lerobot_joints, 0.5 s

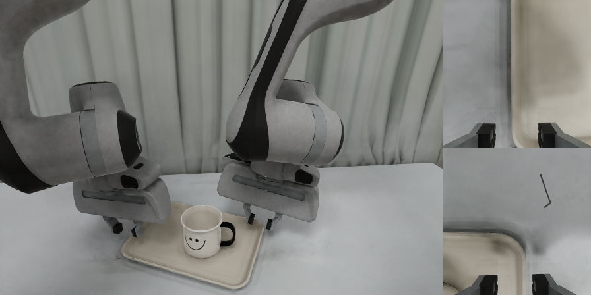R joints -1 32 22 -147 12 172 74, 363 -74 39, -15 19 -97, -40 -91 -11, 29. L joints -4 28 -7 -153 -25 175 83, 360 195 39, -9 -8 -99, -40 -91 11, 35. Camera -93 44 421, 90 -7 -42, -8 -100 0
{"right_j1.pos": -1.4, "right_j2.pos": 31.9, "right_j3.pos": 22.0, "right_j4.pos": -146.9, "right_j5.pos": 11.7, "right_j6.pos": 171.8, "right_j7.pos": 74.3, "right_grip.pos": 37, "left_j1.pos": -3.6, "left_j2.pos": 27.9, "left_j3.pos": -7.3, "left_j4.pos": -152.5, "left_j5.pos": -25.2, "left_j6.pos": 175.4, "left_j7.pos": 83.4, "left_grip.pos": 45}

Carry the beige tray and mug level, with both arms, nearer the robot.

{"right_j1.pos": -0.4, "right_j2.pos": 34.8, "right_j3.pos": 21.0, "right_j4.pos": -146.7, "right_j5.pos": 10.9, "right_j6.pos": 174.5, "right_j7.pos": 73.2, "right_grip.pos": 40, "left_j1.pos": -1.7, "left_j2.pos": 31.0, "left_j3.pos": -9.2, "left_j4.pos": -152.6, "left_j5.pos": -25.6, "left_j6.pos": 178.6, "left_j7.pos": 84.4, "left_grip.pos": 45}
